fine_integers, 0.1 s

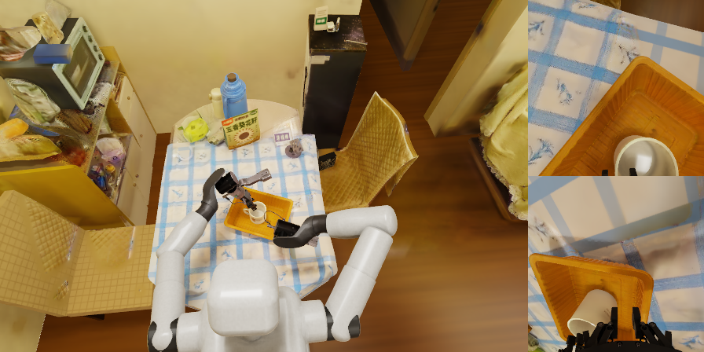R 401 -106 123, 36 8 -93, -88 37 -31, 17. L 556 -9 101, 11 -37 -92, -95 -31 2, 26. Camera -94 -47 1373, 53 -2 -85, -7 -100 -3
40056,-10600,12326,-15750,22939,-2010,1725,55560,-911,10123,23187,-16735,4521,2621

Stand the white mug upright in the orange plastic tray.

40054,-10604,12327,-15744,22941,-2011,1848,55341,470,14459,23217,-16798,4583,2606
